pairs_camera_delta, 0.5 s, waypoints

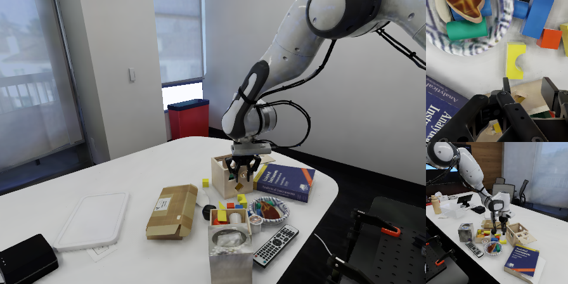R 116 145 978, 2 93 37, -99 5 -9, 42. Camera 616, -3 -93 -37

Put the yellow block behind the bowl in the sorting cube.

position x=+6 y=+76 z=+30 rotation rx=+0.9 ry=+1.1 rz=-1.1 grip=+1
